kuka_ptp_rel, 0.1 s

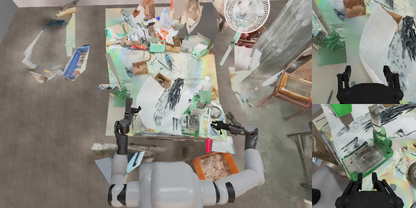R joints 25 56 -36 -48 44 1 70, 445 -386 161, 43 74 -52, 74 -61 -26, 21. L joints -13 14 5 -103 -18 60 1, 565 216 257, 79 -13 -60, -15 -99 1, 72. Camera 54 48 1408, 42 0 -91, -2 -100 -1

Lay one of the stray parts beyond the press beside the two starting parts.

R: PTP_REL {A1 -1.95, A2 0.54, A3 -2.16, A4 -4.01, A5 1.58, A6 1.80, A7 -10.20}
R: GRIP(18.7)
